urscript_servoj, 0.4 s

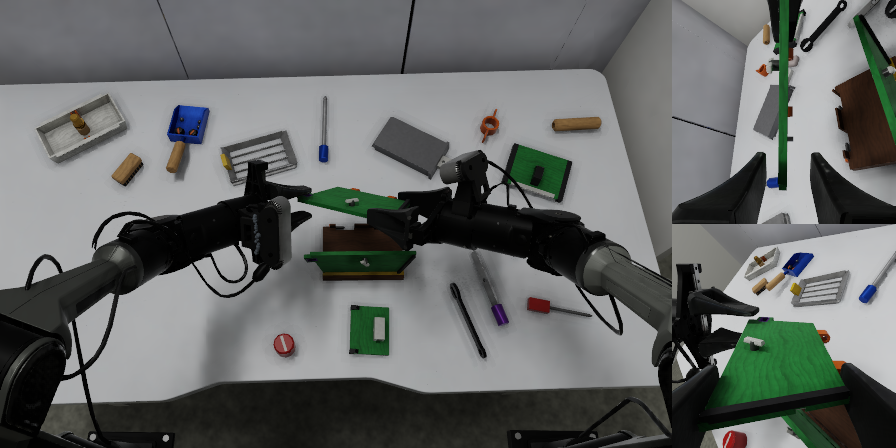R joints 11 94 -42 -79 -46 83, 328 -73 175, 41 83 -37, 58 -55 -60, 80. L joints -18 99 -45 65 -36 17, 350 55 146, 45 -75 -49, -72 2 -70, 31. Camera 9 2 853, 40 0 -92, -1 -100 -1
servoj([0.1998, 1.6335, -0.7335, -1.3748, -0.7973, 1.4572]) # right
rq_move(50) # right
servoj([-0.3111, 1.7304, -0.7789, 1.1326, -0.6275, 0.2989]) # left
rq_move(175) # left

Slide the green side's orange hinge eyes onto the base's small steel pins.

rq_move(155) # right
servoj([-0.3577, 1.7952, -0.8339, 1.0530, -0.6105, 0.3622]) # left
rq_move(178) # left
